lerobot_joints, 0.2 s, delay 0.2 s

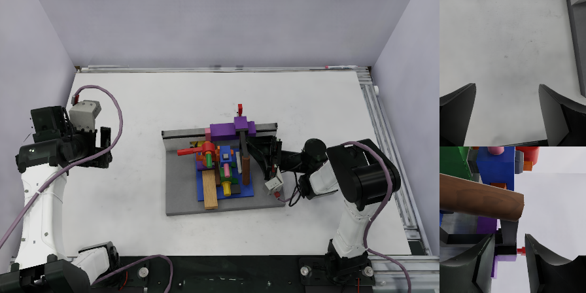R joints 14 109 28 81 -67 -92, 331 -79 138, 17 99 0, -2 1 100, 35. L joints 13 63 62 -52 14 18, 266 339 201, 63 -10 -77, -16 -99 0, 74. Camera -168 9 954, 52 0 -86, -1 -100 0
{"right_j1.pos": 14.4, "right_j2.pos": 109.0, "right_j3.pos": 27.5, "right_j4.pos": 80.6, "right_j5.pos": -66.7, "right_j6.pos": -91.7, "right_grip.pos": 40, "left_j1.pos": 13.2, "left_j2.pos": 63.0, "left_j3.pos": 62.0, "left_j4.pos": -51.5, "left_j5.pos": 14.3, "left_j6.pos": 18.4, "left_grip.pos": 83}

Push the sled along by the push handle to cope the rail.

{"right_j1.pos": 16.9, "right_j2.pos": 109.6, "right_j3.pos": 28.4, "right_j4.pos": 81.0, "right_j5.pos": -63.9, "right_j6.pos": -89.8, "right_grip.pos": 40, "left_j1.pos": 13.2, "left_j2.pos": 63.0, "left_j3.pos": 62.0, "left_j4.pos": -51.5, "left_j5.pos": 14.3, "left_j6.pos": 18.4, "left_grip.pos": 83}
